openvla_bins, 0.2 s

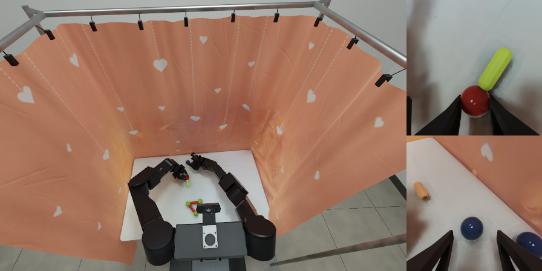R -100 204 1389, -75 -1 66, 50 -67 55, 52. L -128 313 1324, 61 64 47, -66 74 -16, 33. Camera 1252, -1 -63 -78

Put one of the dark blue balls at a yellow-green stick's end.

125 129 133 128 128 128 138 128 128 128 128 128 128 66
